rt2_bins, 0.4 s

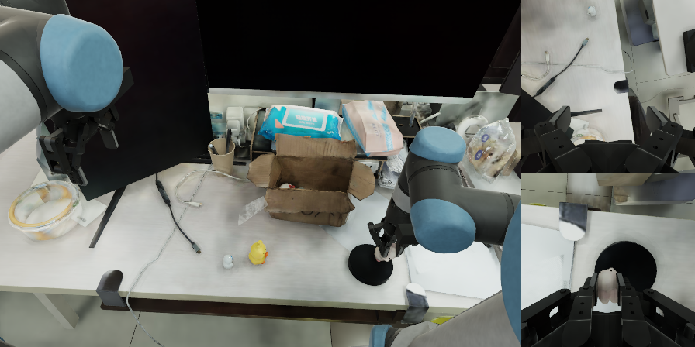R 313 -249 82, 1 0 -100, 1 100 0, 20. L 339 300 330, 0 1 -100, -96 27 0, 85. Camera -109 49 720, 72 -3 -69, -4 -100 0

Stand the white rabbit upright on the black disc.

0 128 128 128 128 128 128 134 128 128 128 128 128 128 0
